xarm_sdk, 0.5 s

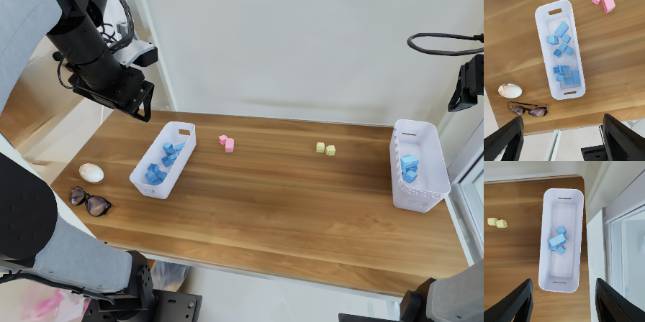R 328 -329 247, 44 1 -90, -9 -99 -6, 57. L 272 277 263, 33 7 -94, -28 -94 -17, 73. Camera -111 -11 550, 67 15 -73, 14 -99 -7
right.set_servo_cartesian([327.8, -329.4, 247.1, -176.5, -25.8, -6.9])
right.set_gripper_position(495)
left.set_servo_cartesian([272.1, 277.4, 263.0, -169.8, -16.9, -19.5])
left.set_gripper_position(632)

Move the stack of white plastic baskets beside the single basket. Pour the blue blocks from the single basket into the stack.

right.set_servo_cartesian([366.1, -363.5, 152.1, -172.5, -24.4, -12.4])
right.set_gripper_position(348)
left.set_servo_cartesian([261.6, 293.4, 196.1, -160.0, 8.4, -49.9])
left.set_gripper_position(452)
